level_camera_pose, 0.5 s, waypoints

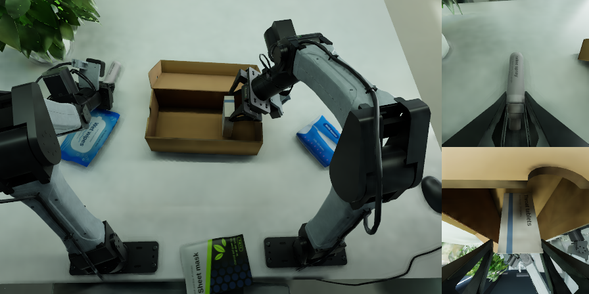R 63 582 354, -60 80 -1, 0 -2 -100, 73. L -310 684 473, 15 55 82, 98 -1 -18, 27. Camera 699, 5 92 38, 100 -5 0
R516646338440580499500498400073 L423671368515555582598499482027

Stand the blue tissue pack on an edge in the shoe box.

R527639335445584501518513402075 L426660367513559579599493490021
